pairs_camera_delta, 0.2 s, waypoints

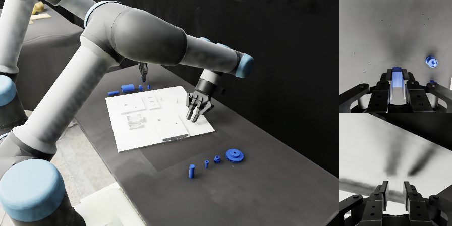R 93 14 1068, -41 90 15, 69 41 -59, 20. L -133 -186 1336, 0 82 58, 31 55 -78, 11. Camera 660, 0 -82 -57

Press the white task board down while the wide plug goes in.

R: grip=+1 | L: position x=+7 y=-16 z=-37 rotation rx=+0.2 ry=+0.2 rz=-0.2 grip=-11
